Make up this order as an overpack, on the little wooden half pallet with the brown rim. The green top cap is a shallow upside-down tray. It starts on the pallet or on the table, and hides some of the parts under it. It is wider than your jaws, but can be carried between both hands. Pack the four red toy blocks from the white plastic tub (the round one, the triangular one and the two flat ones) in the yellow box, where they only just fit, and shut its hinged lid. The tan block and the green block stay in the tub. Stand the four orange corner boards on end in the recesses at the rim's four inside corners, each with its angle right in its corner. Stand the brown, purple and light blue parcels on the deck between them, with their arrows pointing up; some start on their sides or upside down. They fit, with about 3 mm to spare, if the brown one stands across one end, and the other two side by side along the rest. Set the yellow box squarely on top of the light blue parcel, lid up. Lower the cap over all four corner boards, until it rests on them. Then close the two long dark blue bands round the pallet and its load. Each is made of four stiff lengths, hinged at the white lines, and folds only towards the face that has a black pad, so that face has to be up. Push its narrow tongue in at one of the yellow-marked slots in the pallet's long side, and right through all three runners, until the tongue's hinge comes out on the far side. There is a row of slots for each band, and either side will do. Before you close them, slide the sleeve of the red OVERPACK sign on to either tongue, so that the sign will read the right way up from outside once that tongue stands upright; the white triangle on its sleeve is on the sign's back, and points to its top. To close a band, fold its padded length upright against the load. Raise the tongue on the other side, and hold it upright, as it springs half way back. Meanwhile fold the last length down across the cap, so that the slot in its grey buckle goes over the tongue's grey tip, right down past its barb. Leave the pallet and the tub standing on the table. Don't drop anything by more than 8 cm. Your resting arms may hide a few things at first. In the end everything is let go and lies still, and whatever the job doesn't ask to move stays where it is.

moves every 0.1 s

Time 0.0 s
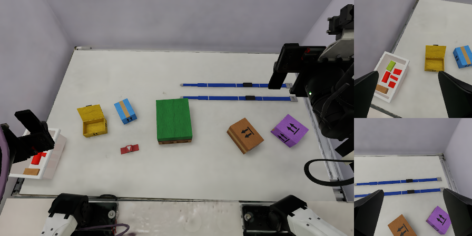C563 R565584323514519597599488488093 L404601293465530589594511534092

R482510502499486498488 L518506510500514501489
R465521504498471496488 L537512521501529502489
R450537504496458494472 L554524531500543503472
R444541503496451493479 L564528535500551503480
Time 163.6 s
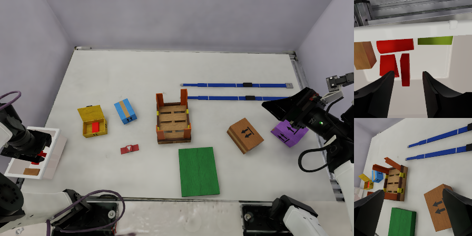C563 R569628321454530583573566517091 L372671298463593503515502599042

L499493502
L498496502
L498497503
L497497503
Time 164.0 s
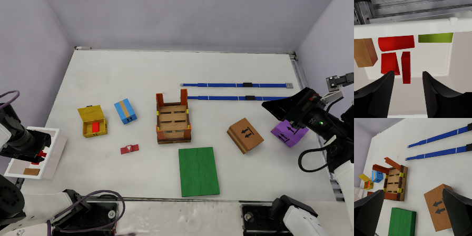C563 R569628321454530583573566517091 L373670298463593504515502599042

L498498503
L499499502
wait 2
L498503502
L498506503501501500500
L497508504
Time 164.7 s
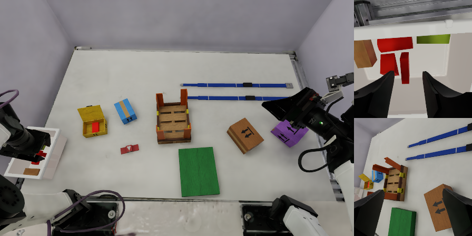C563 R569628321454530583573566517091 L372669298462593505515501599042

L496510504502501501500
L497513502500500500500
L498515500
L500516496497500498500
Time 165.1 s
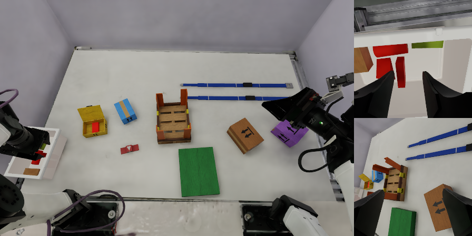C563 R569628321454530583573566517091 L371670300461592507515499599042

L501516495497500498500
L502514494497500498500
L502513495497500498500
L503513495497500498500
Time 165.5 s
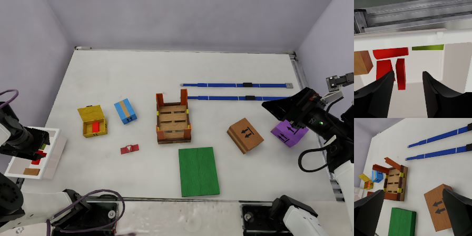C563 R569628321454530583573566517091 L370670300461592507515499599042

L503513494497500498500
L503512495497500498500
L504511495498500498500
L504509495
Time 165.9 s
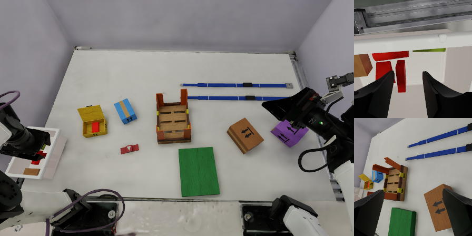C563 R569628321454530583573566517091 L370672300462592506515500599042

L504506495
L502502498
hold
hold
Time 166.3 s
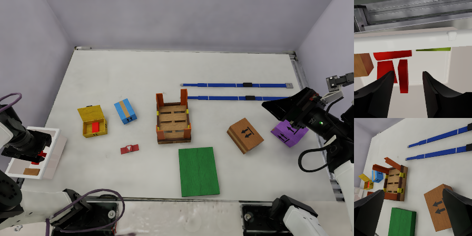C563 R569628321454530583573566517091 L371673299462593505515501599042

hold
L501497506500499500500
L502494510500498500500
L502492514501497501500
L500490514501497501500
L498488516502498502500
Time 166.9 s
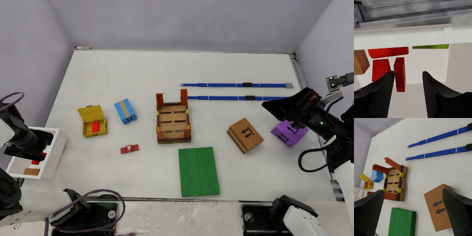C563 R569628321454530583573566517091 L372674300464593504515501599042

L496488516502499503500
L497489516502500503500
L497489514
L497492511500499502500
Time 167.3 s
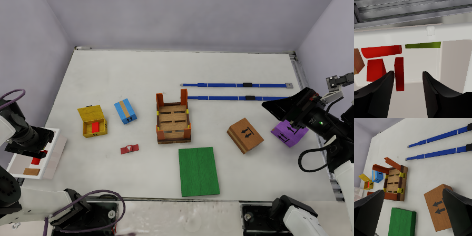C563 R569628321454530583573566517091 L372673302463593506516500599042

L498496509499499501500
L499496507
L498495507
L497492507
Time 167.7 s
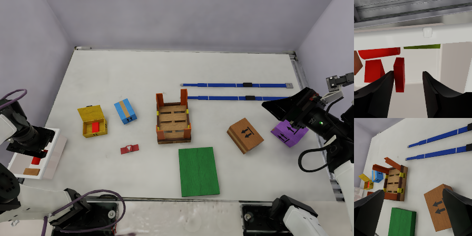C563 R569628321454530583573566517091 L373674303464593504516502599042

L497491507501498502500
L497491507
L497491507
L496492506
L497495503
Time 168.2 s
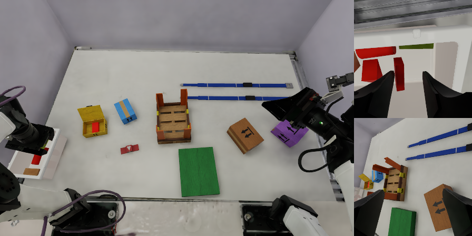C563 R569628321454530583573566517091 L372672305463593506515500599042

L498499500
hold
hold
hold
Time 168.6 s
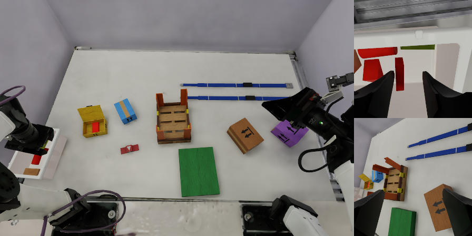C563 R569628321454530583573566517091 L372672304463593504514501599042

hold
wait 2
L500499501500501500495
L500498501500501500495
L500498501500501500489
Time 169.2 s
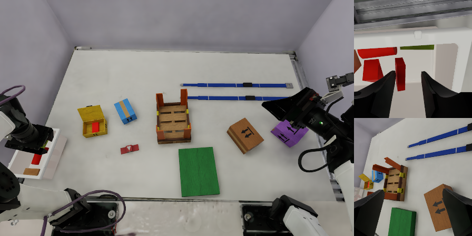C563 R569628321454530583573566517091 L372672305463593504514501599037

L501498500500501500492
L501499500500500500487
L501499500500501500492
L501498500500500500489
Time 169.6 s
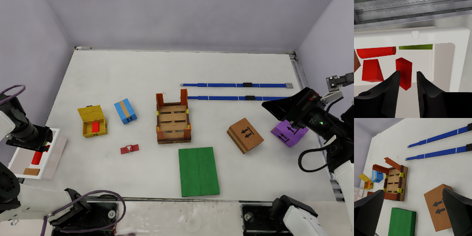C563 R569628321454530583573566517091 L372672305463593505515501599023

L501498500500500500494
L500498500500500500495
hold
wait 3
L499502499500500501508
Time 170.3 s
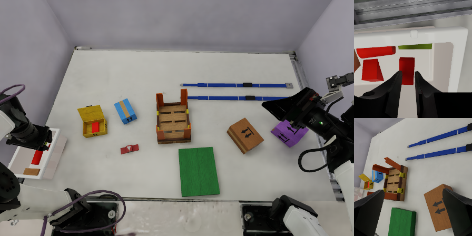C563 R569628321454530583573566517091 L372671305463593505515501599018

L499505498501499501508
L498508497501499501506
L498511496
L499511495
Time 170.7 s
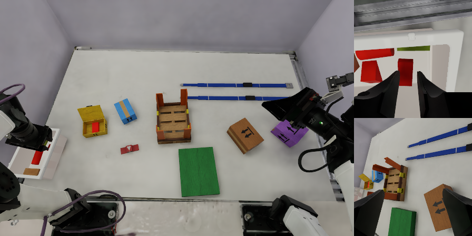C563 R569628321454530583573566517091 L371671306462592506515500599025

L501511494499499500512
L502511492498499500512
L502511491498499500511
L502511491
